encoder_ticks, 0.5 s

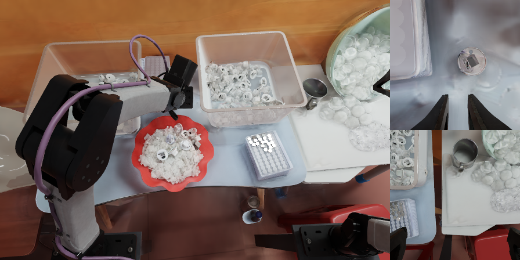R joints -12 74 92 -80 -5 -12, 274 -353 314, 47 0 -88, 2 -100 1, 89. L joints -30 119 74 -14 -13 -23, 442 103 43, 55 -5 -83, -6 -100 3, 17. Camera 23 78 652, 44 -4 -90, -4 -100 2
1910,2894,3089,1142,1987,1909,89,1709,3397,2888,1891,1897,1785,17

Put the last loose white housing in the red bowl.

1910,2894,3089,1142,1987,1909,90,1696,3436,2888,1998,1842,1717,44
